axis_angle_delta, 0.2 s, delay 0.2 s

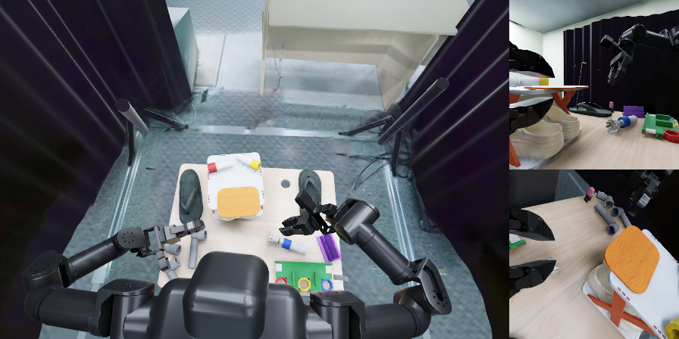R 313 -163 195, -1 66 -76, 82 -42 -38, 29. L 310 169 178, 39 -92 -2, 0 3 -100, 30. Camera 58 -46 1233, 44 1 -90, 5 -100 1

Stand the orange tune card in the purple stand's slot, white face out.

right position: 0.0 -0.5 0.6; rotation: -0.34 -0.64 0.69 4.5; gripper: 3.0
left position: 0.9 -2.4 -0.3; rotation: -0.96 -0.26 -0.13 0.9; gripper: 2.9
